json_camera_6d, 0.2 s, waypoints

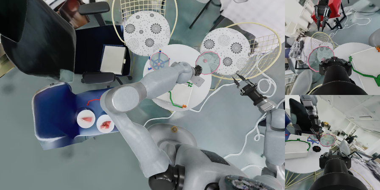R 531 -108 891, -44 -77 46, 67 -62 -41, 25. L 359 -137 963, 60 -12 79, -44 78 45, 5. Camera 1141, 0 -12 -99
{"right": {"position": [0.531, -0.108, 0.891], "rotation": [-0.601, -0.130, -0.789, 0.668, -0.623, -0.407], "gripper": 0.025}, "left": {"position": [0.359, -0.137, 0.963], "rotation": [0.672, 0.613, -0.415, -0.438, 0.781, 0.446], "gripper": 0.005}}

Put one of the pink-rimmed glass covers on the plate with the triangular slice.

{"right": {"position": [0.519, -0.138, 0.878], "rotation": [-0.643, -0.074, -0.763, 0.612, -0.649, -0.453], "gripper": 0.024}, "left": {"position": [0.381, -0.134, 0.956], "rotation": [0.623, 0.692, -0.365, -0.500, 0.711, 0.494], "gripper": 0.000}}
